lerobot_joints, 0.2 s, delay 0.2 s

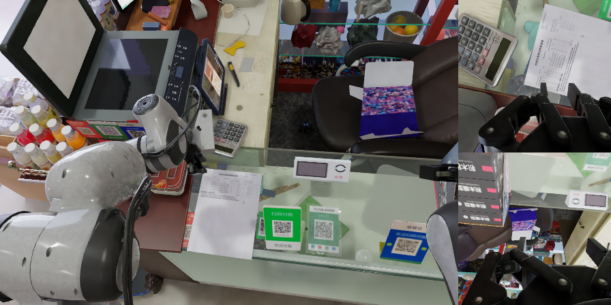R joints -4 -63 -6 -161 -3 127 -8, 349 -362 385, 49 -2 -87, 2 100 -2, 89. L joints 0 2 -5 -140 -21 142 -89, 487 227 127, 2 -22 -97, -99 -15 2, 36. Camera 4 8 1104, 47 12 -87, 6 -99 -11
{"right_j1.pos": -4.3, "right_j2.pos": -63.5, "right_j3.pos": -6.0, "right_j4.pos": -161.1, "right_j5.pos": -3.1, "right_j6.pos": 127.0, "right_j7.pos": -7.5, "right_grip.pos": 100, "left_j1.pos": 0.2, "left_j2.pos": 2.3, "left_j3.pos": -5.4, "left_j4.pos": -139.6, "left_j5.pos": -20.6, "left_j6.pos": 142.3, "left_j7.pos": -88.6, "left_grip.pos": 41}

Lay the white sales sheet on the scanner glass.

{"right_j1.pos": -4.3, "right_j2.pos": -63.5, "right_j3.pos": -6.0, "right_j4.pos": -161.1, "right_j5.pos": -3.1, "right_j6.pos": 127.0, "right_j7.pos": -7.5, "right_grip.pos": 100, "left_j1.pos": -10.5, "left_j2.pos": 17.8, "left_j3.pos": -5.8, "left_j4.pos": -127.6, "left_j5.pos": 1.9, "left_j6.pos": 145.4, "left_j7.pos": -103.9, "left_grip.pos": 41}
